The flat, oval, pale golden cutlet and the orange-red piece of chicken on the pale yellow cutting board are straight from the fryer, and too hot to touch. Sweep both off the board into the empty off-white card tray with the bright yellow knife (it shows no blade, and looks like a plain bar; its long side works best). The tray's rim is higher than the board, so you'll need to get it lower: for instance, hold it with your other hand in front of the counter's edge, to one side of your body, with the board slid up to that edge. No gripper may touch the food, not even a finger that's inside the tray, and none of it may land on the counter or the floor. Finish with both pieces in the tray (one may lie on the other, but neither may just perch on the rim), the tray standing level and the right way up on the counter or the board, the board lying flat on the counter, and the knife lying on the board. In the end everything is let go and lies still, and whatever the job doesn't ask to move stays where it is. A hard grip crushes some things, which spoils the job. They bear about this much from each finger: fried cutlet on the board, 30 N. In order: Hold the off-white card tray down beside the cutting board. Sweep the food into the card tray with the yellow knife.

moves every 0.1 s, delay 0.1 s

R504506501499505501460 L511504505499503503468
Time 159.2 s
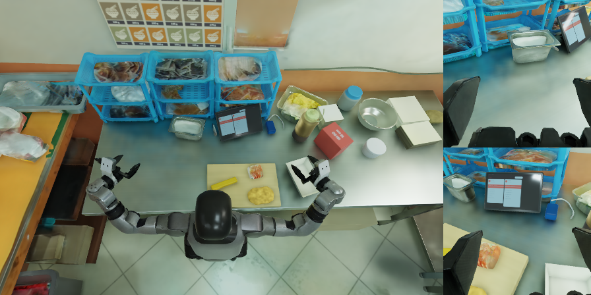C562 R585717350453529584588504548081e581729288 L415722354547530583588492453082e419733293

R509512503499509502460 L523507509497505505468
R513516504499513503463 L535510512496509507481
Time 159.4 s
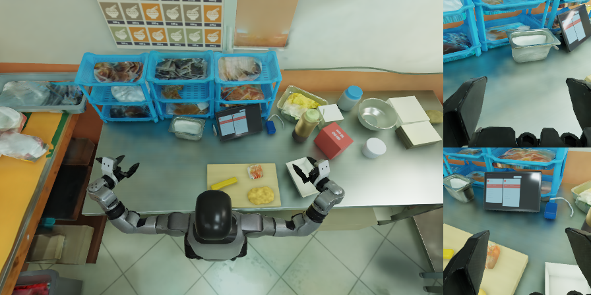C562 R586719351456529585590506544049e581731288 L418723355548532582587494451053e419733294

R515517504499515503482 L540512512495511508500
R513515503499514503493e498512494 L535512511496510507500
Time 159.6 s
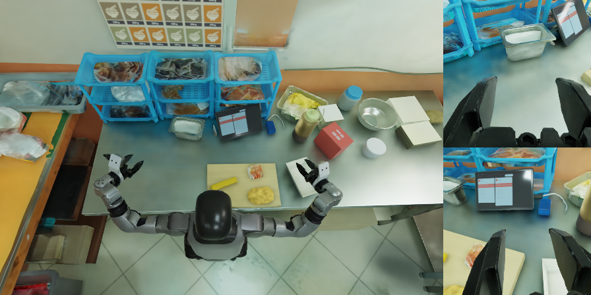C562 R589722351463529588593509536033e581734287 L424725357551537578584497446051e419733295

R513514503499515502500e498512495 L536513509496511507500
R511514503499514503500 L538514508495512507500e500494503
